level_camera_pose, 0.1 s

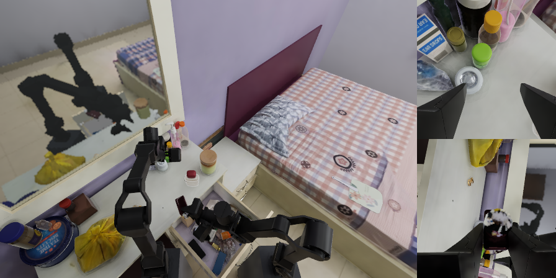R -94 763 271, -92 24 32, -25 -97 3, 20. L -213 763 526, 6 86 50, 100 -8 1, 59. Camera 885, 0 77 64, 100 0 0
R477691318408524532475403503020 L447691381506586550600492501059

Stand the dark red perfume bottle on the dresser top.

R477691318408524532475403503014 L444695389502583556600498500058
